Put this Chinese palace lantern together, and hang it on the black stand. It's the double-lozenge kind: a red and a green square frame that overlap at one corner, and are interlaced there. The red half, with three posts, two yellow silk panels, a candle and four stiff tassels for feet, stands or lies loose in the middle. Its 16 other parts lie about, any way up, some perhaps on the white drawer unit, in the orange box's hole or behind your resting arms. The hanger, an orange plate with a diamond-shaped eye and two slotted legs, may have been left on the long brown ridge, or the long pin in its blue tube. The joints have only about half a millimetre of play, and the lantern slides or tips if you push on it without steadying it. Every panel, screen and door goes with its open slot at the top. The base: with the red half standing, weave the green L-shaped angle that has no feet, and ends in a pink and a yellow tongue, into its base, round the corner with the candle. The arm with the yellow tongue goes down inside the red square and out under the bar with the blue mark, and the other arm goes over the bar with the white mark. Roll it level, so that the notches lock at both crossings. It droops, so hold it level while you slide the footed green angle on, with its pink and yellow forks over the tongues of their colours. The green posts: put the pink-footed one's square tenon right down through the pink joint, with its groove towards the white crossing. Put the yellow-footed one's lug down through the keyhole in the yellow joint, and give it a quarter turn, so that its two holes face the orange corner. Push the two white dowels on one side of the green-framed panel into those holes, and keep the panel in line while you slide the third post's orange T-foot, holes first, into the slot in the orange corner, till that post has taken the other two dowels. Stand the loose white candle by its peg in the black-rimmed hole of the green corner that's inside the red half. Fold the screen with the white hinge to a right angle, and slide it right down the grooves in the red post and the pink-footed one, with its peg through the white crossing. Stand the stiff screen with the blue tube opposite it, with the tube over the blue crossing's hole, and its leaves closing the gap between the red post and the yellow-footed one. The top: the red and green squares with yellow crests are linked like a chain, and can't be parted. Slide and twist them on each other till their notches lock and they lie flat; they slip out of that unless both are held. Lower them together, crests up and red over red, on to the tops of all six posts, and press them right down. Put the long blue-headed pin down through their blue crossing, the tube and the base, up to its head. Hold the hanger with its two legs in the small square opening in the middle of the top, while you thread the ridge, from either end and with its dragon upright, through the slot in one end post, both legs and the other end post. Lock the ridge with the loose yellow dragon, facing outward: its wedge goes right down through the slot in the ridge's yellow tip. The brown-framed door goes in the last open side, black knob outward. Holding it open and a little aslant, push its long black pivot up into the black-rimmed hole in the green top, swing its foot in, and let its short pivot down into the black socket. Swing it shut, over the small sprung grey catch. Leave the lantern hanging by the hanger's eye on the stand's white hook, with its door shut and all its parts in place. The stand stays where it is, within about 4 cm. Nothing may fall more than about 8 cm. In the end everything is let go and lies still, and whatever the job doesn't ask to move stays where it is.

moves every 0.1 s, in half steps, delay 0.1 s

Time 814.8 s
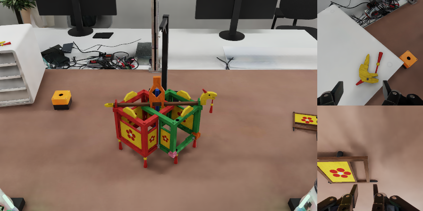C536 R672689480444579524462501408027e631553428 L309612530528586543583500445067e339540394

L502514492
hold
L502496502
L500494502
L500494502
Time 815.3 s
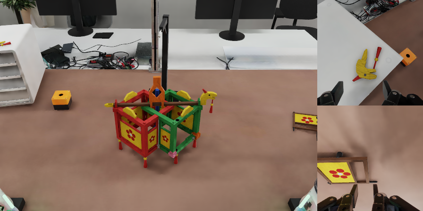C536 R672690480444579524462501408027e631553428 L310616529528587541583499445067e339540393

L500496502
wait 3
R490516508 L506514510
R478532512 L512530518
R468546518 L520546528
R464556520 L524558532
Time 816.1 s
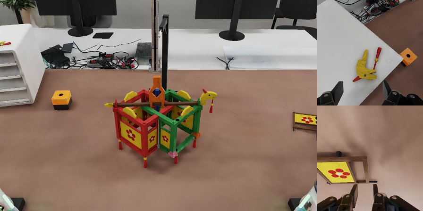C536 R670691480444579524462501408027e631553429 L310616529527587542583500445067e339540394

R474550516 L520554530
R482546514500498496500 L514552526498498498500
R490538516 L508548524
R492532518 L504546522
R492528516 L504542522
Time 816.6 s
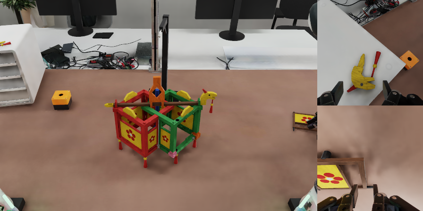C536 R664698482442579522463500407027e629558433 L314622533529586543583500445067e337541395

R494526514 L504540520
R494524514 L504538520
R494524514 L504538518
R494524514 L504538518
R496522512 L504536516
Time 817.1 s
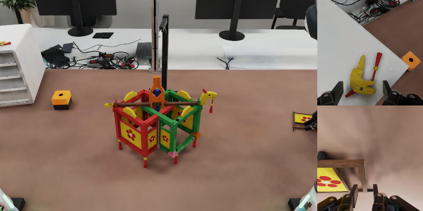C536 R662701483443579522464500407027e628560435 L315625534529586543583500445067e335543396

R498518510 L502532514
R502514510 L500528514
R504510510 L498526512
R504508510 L498524512
R504508508 L498522510
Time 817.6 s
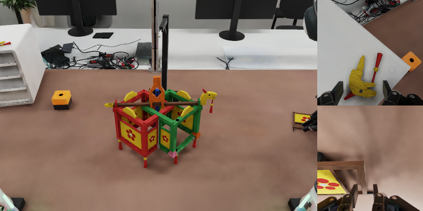C536 R662703483443579522464500407027e627561436 L316627535529586543583500445067e334543397

R502506506 L498522512
R502504504 L500520510
R502502502 L500512510
L498504506
L494496504
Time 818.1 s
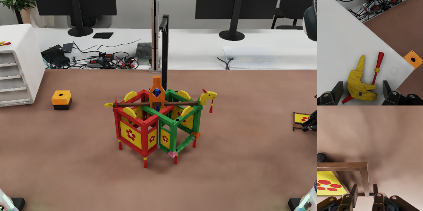C536 R662704484444580523463501407027e627561436 L316630536528586542584499446067e332545398

L494492502
L496492500
L500494498
L502498496
L504500494
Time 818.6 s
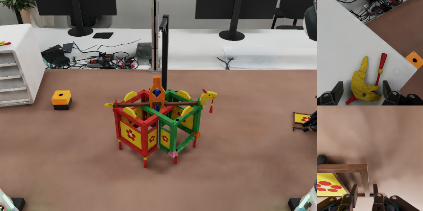C536 R662704484444580523463501407027e627561436 L315629537528586543584500446067e331545399

L502500494
L502500494
L502500494
L500500496
hold
hold
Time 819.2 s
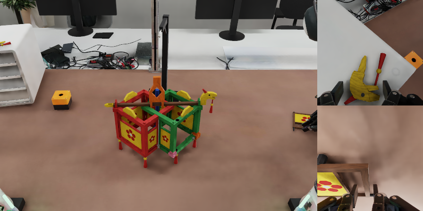C536 R662704484444580523463501407027e627561436 L315630537528586542584499445067e331545399

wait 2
R498498498500500502473 L500498498500500500460
R498498498500500502473 L500498498500500500460
R498498498500500502474 L500498498500500500460
R498498498500500502489 L500498498500500500460
R498500498500500500492 L500498498500500500460
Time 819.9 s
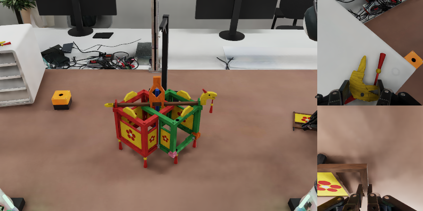C536 R662704484444579523463501407009e628561436 L315630537528586542584499445049e331545399

R498500498500500500492 L500498498500500500460
R498500498500500500492 L498500498
L498500498
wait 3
R498480498 L500480498
R498460498 L500460498
R498440498 L502440500
R496422498 L506428502
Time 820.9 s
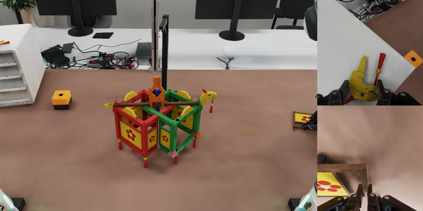C536 R663703485444579524463502407009e628560436 L315627536528587541584499445049e332545398

R492432496 L508444502
R486450492 L510466502
R484470488 L512486504504498494490
R488484484 L512494504504498492490
R490490484494500500492 L514498504504498492490
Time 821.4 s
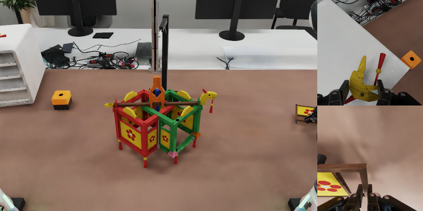C536 R663695486444579526463503407009e628555431 L314620536526588541584501445049e335543397

R492492486494500500492 L514498504504498492490
R492490490 L512500504502500494490
R494490496 L508502502
R498492498 L504504502
R502496500 L502504502
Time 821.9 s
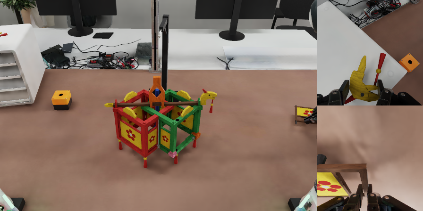C536 R662694484443579523463501407008e627554430 L315619536528586542584499446049e335543397

R504500500
R504502500
R504504500
R502504502
hold
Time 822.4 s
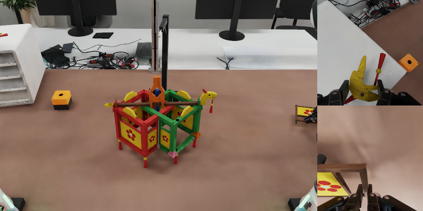C536 R662693484443579524463501407008e627553429 L315619536528586542584498446049e335543397

hold
hold
hold
hold
hold
hold
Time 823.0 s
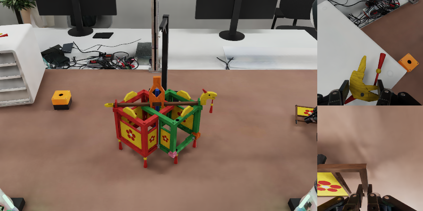C536 R662693484443579524463501407008e627553429 L315620536529586542584498445049e334543397

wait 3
R504502500
R482488490 L500468500
R458476478 L500438500
R434464466 L500412498
R438462468 L500426492
R428458464496502504492 L526438496496506504490
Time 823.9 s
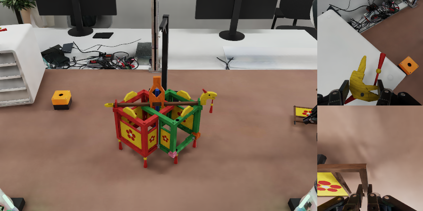C536 R658693482445580522463501407008e626551427 L315612538529585544583500445049e335543397

R426458460492504508492 L554452498496512508490
R422460456488504510492 L578456504496518512490
R438468466490504508492 L562468500494514514490
R438470466486504510492 L564474500494516516490
R438472466480506512492 L564478498494520520490
